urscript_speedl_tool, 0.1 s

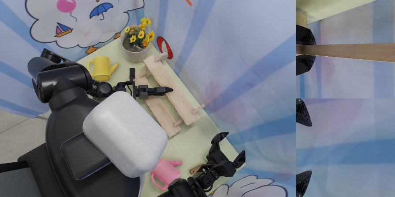R 391 831 17, 75 29 59, 61 2 -79, 92. L 114 898 264, 100 4 7, 4 -100 2, 16. Camera 1047, 0 97 24, 100 0 0

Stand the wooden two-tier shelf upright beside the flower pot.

speedl(in_tool([0.000, 0.000, 0.000, 0.00, 0.00, 0.00]), a=5) # right
rq_move(0) # right
speedl(in_tool([0.008, 0.000, -0.017, -0.12, 0.03, 0.03]), a=5) # left
rq_move(255) # left
